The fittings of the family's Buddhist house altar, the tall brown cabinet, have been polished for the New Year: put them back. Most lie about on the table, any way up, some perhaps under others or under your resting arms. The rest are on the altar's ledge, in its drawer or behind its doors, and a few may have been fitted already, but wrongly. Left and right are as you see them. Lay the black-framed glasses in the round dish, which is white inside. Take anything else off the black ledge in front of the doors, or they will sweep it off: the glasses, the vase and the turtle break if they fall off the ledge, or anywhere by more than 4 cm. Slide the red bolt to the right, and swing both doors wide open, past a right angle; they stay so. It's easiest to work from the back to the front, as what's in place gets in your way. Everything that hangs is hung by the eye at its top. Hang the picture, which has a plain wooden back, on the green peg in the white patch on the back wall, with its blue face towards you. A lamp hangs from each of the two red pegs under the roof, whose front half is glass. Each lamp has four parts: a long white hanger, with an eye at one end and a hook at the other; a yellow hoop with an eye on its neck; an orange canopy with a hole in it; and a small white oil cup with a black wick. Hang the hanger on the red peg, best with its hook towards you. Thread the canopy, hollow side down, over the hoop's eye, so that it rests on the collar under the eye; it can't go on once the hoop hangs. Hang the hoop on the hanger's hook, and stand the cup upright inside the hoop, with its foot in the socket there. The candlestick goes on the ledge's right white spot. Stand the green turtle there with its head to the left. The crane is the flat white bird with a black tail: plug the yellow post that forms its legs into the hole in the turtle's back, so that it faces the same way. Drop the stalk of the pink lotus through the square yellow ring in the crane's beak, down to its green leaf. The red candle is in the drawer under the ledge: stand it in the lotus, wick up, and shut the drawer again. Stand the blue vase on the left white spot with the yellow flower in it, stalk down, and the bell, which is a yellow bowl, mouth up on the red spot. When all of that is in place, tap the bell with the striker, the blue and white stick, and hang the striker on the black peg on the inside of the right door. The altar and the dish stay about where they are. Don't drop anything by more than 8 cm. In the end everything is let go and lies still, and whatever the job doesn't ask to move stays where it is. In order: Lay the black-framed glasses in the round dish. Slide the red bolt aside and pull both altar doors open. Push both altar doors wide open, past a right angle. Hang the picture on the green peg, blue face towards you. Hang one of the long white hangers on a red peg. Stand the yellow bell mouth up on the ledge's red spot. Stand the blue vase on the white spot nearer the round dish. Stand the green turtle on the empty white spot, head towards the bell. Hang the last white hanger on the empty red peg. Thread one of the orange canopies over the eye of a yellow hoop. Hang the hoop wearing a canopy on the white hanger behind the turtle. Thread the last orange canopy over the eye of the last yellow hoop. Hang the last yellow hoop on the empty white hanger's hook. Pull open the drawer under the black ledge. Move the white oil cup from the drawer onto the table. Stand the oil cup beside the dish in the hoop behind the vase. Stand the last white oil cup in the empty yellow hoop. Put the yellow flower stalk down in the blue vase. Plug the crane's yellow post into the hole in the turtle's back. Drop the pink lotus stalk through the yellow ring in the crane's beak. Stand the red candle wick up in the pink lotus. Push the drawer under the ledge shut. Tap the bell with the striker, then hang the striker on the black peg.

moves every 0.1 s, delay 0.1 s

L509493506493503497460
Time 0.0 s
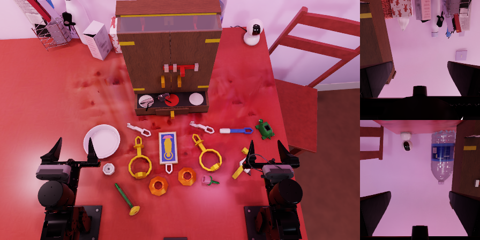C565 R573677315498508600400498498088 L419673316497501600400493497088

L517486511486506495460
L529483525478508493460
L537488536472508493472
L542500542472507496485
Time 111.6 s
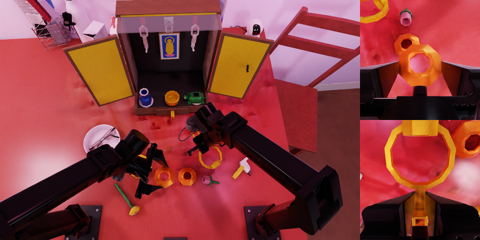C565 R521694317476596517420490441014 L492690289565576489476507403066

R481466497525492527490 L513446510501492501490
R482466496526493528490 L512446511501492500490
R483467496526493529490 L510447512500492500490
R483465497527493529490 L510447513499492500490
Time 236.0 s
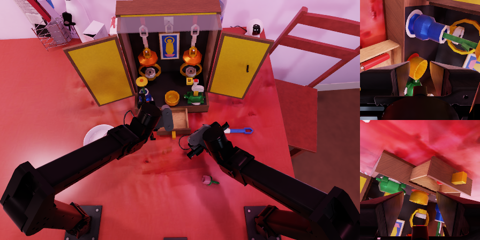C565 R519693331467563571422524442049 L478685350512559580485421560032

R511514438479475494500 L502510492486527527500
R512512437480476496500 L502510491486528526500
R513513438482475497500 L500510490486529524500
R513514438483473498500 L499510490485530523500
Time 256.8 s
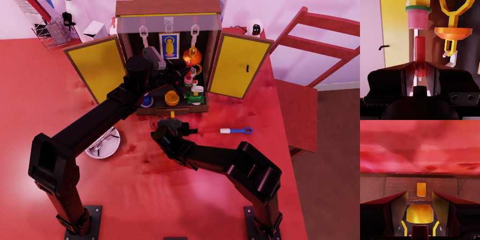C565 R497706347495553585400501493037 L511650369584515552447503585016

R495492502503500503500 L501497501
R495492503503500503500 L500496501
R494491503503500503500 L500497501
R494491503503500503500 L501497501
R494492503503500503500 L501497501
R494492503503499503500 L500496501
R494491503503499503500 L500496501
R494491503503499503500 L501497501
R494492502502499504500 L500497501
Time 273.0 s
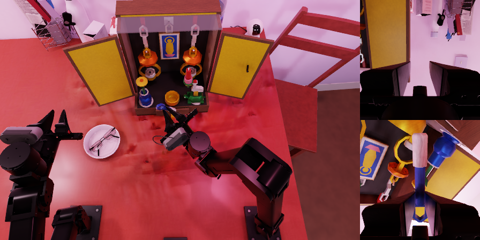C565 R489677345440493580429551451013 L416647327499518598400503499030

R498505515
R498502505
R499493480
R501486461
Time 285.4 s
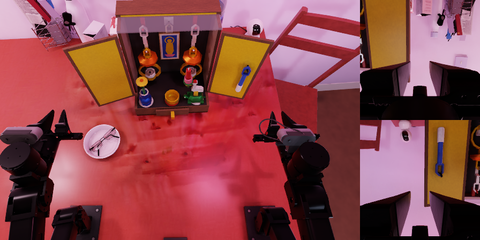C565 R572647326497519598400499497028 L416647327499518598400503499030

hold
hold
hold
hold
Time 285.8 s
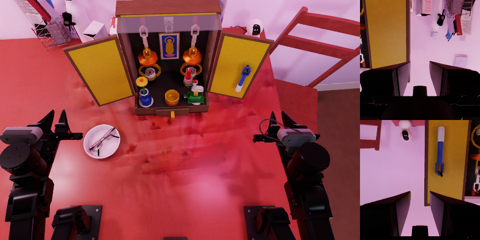C565 R572647326497519598400499497028 L416647327499518598400503499030

hold
hold
hold
hold
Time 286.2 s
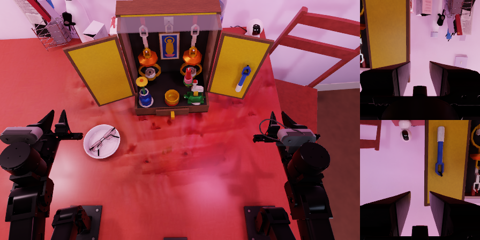C565 R572647326497519598400499497028 L416647327499518598400503499030

done
